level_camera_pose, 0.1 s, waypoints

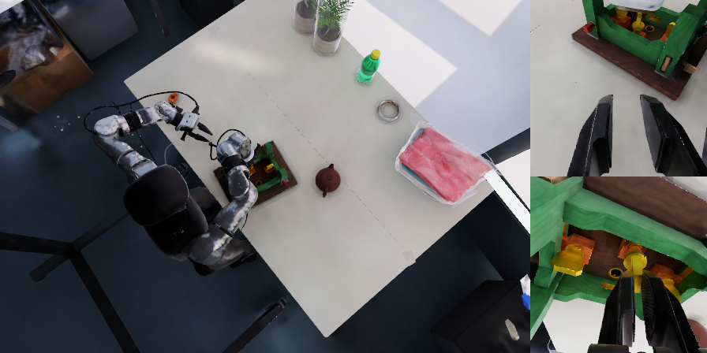R -58 1182 356, 15 98 -10, 61 -1 79, 7. L -202 1155 449, 81 49 -33, -38 0 -92, 23. Camera 1257, -1 97 26, 100 1 0
R485796339515598490561499579007 L449789362581549467462500408023

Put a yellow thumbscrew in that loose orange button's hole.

R486797339511598486584499554000
